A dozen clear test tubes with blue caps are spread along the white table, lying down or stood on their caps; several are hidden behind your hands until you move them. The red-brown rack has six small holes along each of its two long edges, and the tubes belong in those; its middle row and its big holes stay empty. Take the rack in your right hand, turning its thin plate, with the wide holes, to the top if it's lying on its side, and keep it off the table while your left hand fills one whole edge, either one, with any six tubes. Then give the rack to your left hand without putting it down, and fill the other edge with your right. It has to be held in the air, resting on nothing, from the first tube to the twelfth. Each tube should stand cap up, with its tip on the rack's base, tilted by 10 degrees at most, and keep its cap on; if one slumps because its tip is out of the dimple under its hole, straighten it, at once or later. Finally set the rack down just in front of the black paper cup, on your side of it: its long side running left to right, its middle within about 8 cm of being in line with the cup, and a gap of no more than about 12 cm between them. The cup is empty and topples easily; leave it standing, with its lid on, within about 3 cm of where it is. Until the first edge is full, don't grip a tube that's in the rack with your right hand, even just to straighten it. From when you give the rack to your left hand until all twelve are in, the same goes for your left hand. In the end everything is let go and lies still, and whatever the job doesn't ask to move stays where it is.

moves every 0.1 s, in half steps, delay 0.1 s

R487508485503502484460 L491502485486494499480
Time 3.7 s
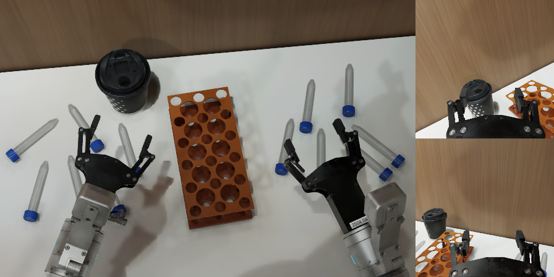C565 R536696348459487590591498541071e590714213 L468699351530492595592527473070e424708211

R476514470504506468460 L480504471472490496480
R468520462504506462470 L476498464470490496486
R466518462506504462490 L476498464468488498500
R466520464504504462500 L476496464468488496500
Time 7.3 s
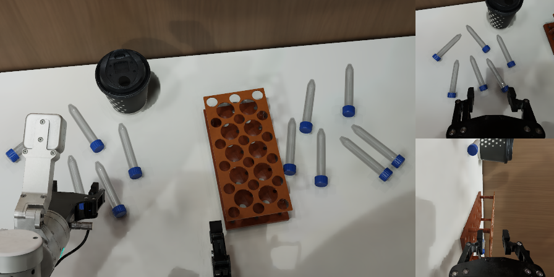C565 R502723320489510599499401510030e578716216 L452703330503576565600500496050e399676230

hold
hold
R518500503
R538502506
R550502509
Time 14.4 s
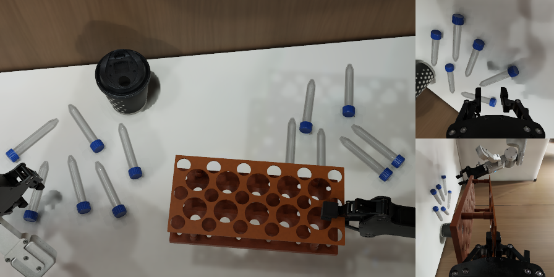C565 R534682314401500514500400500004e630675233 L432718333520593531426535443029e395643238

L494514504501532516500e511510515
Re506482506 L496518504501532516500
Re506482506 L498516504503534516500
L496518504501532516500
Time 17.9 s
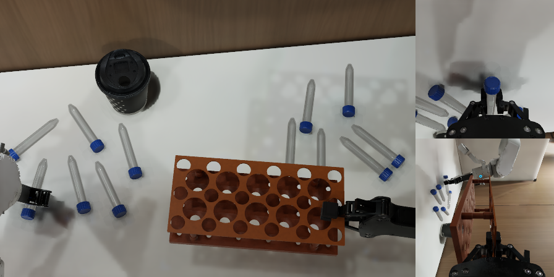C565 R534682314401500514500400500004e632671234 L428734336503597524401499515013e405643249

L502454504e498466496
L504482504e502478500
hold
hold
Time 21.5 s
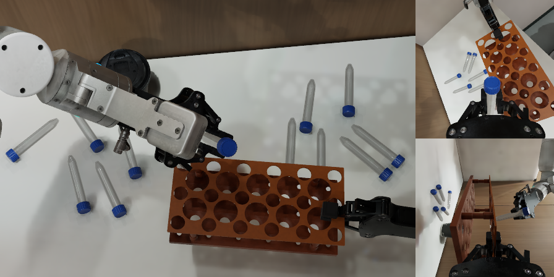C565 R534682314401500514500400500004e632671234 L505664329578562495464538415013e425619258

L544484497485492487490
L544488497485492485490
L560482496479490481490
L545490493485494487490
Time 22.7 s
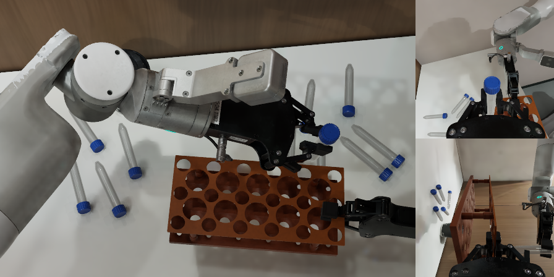C565 R534682314401500514500400500004e632671234 L533658327593535492488511401013e431626263

L522508499490496493490
L520510499490496493490
L516506497492498495490e500522506
L516506497492498495490
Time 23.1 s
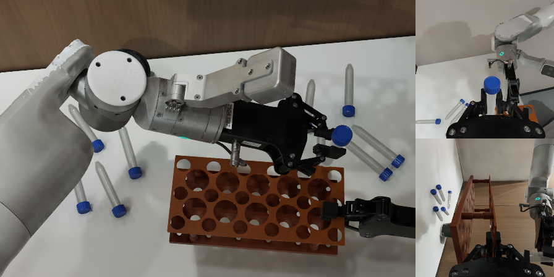C565 R534682314401500514500400500004e632671234 L536659327595531492490505401013e432628264

L514504499492498494490
L514506499492498495490
L514506499494498496490
L508504501
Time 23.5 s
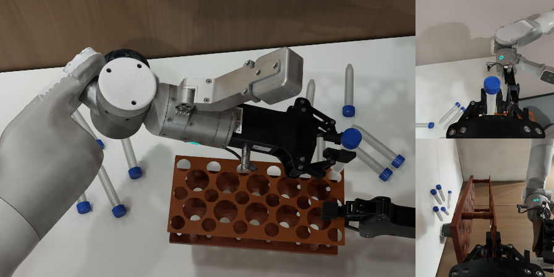C565 R534682314401500514500400500004e632671234 L540661326596528492492500400013e433631265

hold
hold
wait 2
L500508500
L498516498
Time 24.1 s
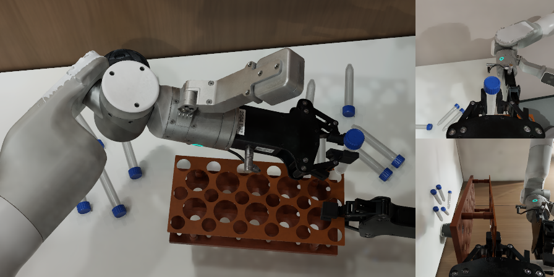C565 R534682314401500514500400500004e632671234 L540661326596527492492500400013e433632265

L498534498
L496546500
L496548500
L498540500
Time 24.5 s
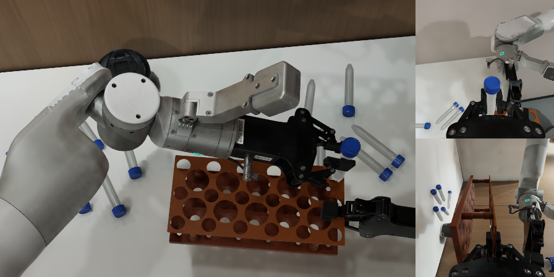C565 R534682314401500514500400500004e632671234 L540668326596526492492500400013e433635265

L500528502
L500524500
L498522500
L498524500
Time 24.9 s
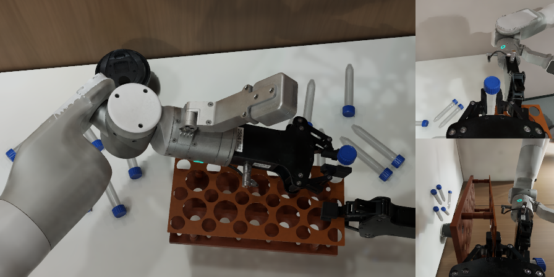C565 R534682314401500514500400500004e632671234 L540672326596526492492500400013e433637266

L498520500
L498518500
L498518502
L500520502
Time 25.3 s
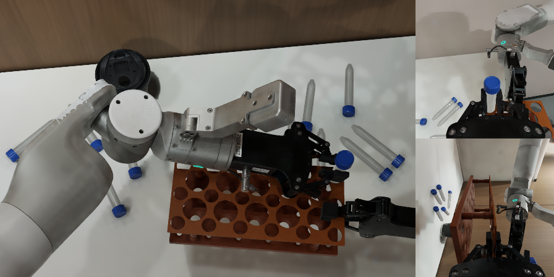C565 R534682314401500514500400500004e632671234 L540675326596526492492500400013e433639266

L498514500500500502514
L498506500500500502514
L498502500500500502511
hold
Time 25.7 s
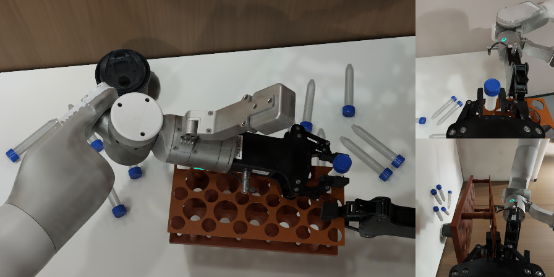C565 R534682314401500514500400500004e632671234 L540677326596527492492499400025e433640266

Le496508500
Le496508500
hold
hold
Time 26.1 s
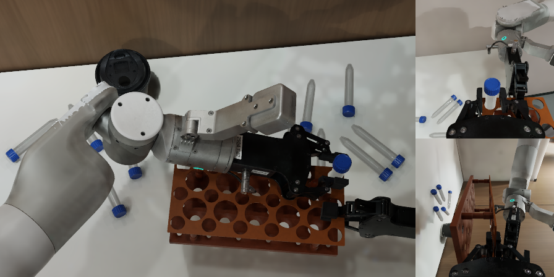C565 R534682314401500514500400500004e632671234 L540677326596527492492499400025e433640266

hold
hold
hold
L472502502
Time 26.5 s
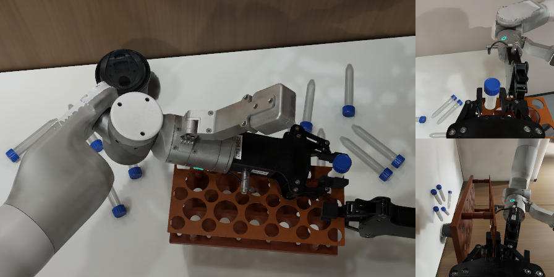C565 R534682314401500514500400500004e632671234 L540677326596527492492499400025e432640266

L446502505
L439496508514504507500
L446492505525508516500
L450482503531512518508
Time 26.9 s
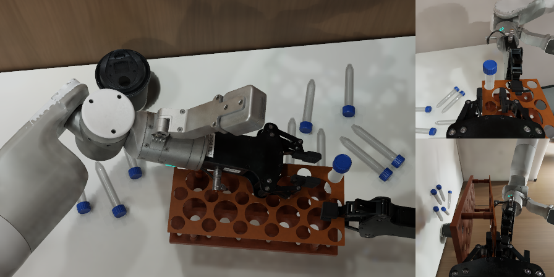C565 R534682314401500514500400500004e632671234 L529677326594533492489507401025e428638264

L448484503531512520508
L448486505531512520506
L445486507531512520500
L445488507529512520500
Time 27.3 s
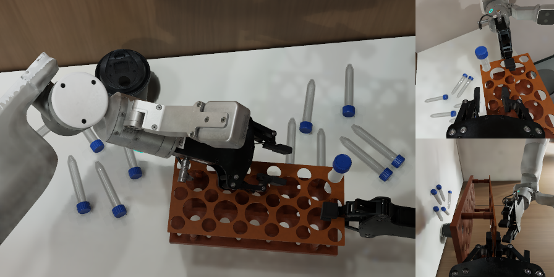C565 R534682314401500514500400500004e632671234 L520675327588546492479525405032e425631262

L443490506529512522500
L443492506529514522500
L441492506529514522500
L439496510529512522500
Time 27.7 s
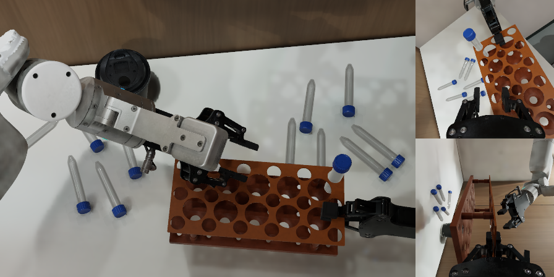C565 R534682314401500514500400500004e632671234 L507674328578562496463541416032e422624259

L439496510529514522500
L437498508527514522500
L437500510527514524500
L435502512527514524500
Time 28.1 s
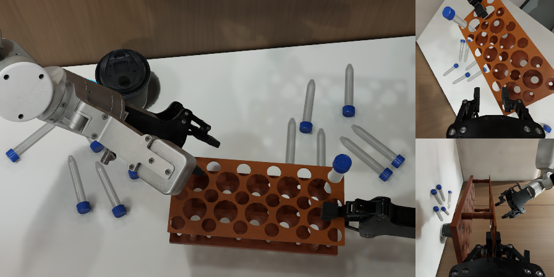C565 R534682314401500514500400500004e632671234 L494675330567575502447549430032e420619255

L437504512527514524500
L433506514525514524500
L433508514525516524500
L431512516525516524500
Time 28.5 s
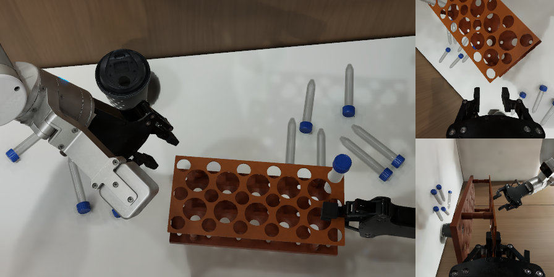C565 R534682314401500514500400500004e632671234 L480677333553584510431550447032e417616252

L431514516523516523500
L431516518523516523500
L433518518521518523500
L457510509511510513500
